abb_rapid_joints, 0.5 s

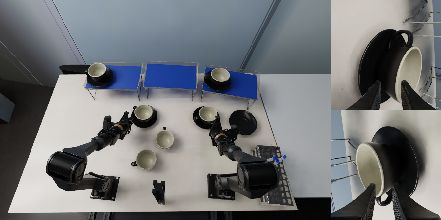R joints 12 78 -12 3 -21 88, 295 -269 99, 80 2 -60, -60 1 -80, 21. L joints -13 83 -26 6 -15 -93, 321 175 97, 72 -33 -60, 54 -27 80, 21. Camera -129 -18 986, 50 0 -86, 0 -100 0
T_ROB_R: MoveAbsJ [11.8,78.3,-12.4,3.0,-21.3,88.0], vmax, fine, tool0;
T_ROB_R: g_MoveTo 21.3;
T_ROB_L: MoveAbsJ [-12.7,83.1,-26.0,5.7,-15.3,-92.5], vmax, fine, tool0;
T_ROB_L: g_MoveTo 20.8;

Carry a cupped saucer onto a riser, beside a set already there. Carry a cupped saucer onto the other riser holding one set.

T_ROB_R: MoveAbsJ [13.9,88.2,-10.2,4.1,-26.4,86.9], vmax, fine, tool0;
T_ROB_R: g_MoveTo 21.5;
T_ROB_L: MoveAbsJ [-15.1,89.6,-23.9,6.6,-17.6,-93.4], vmax, fine, tool0;
T_ROB_L: g_MoveTo 21.7;
